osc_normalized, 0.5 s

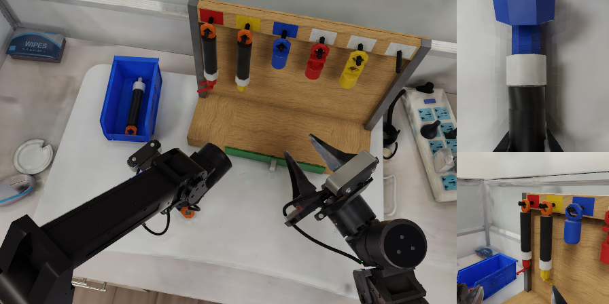R 392 -61 260, 68 71 18, 73 -69 -3, 48. L 361 179 15, 22 38 -90, 84 -54 -2, 24. Camera 120 1 817, 40 8 -91, 19 -98 0

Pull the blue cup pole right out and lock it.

[-0.034, 0.034, 0.003, 0.072, 0.136, 0.121, -0.11, -0.009, -0.016, 0.167, -0.003, -0.001, -0.016, 1.00]
